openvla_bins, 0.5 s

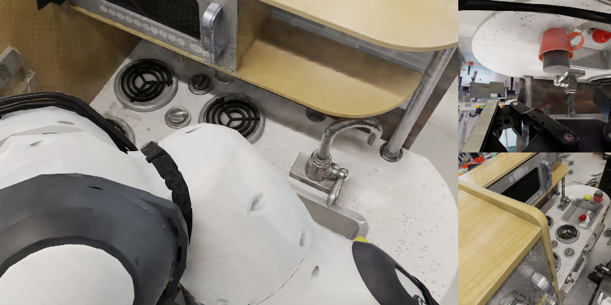R 219 212 802, 11 -43 89, -99 -11 6, 88. Camera 906, 0 -49 -87

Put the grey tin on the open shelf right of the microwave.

128 123 169 128 128 128 255
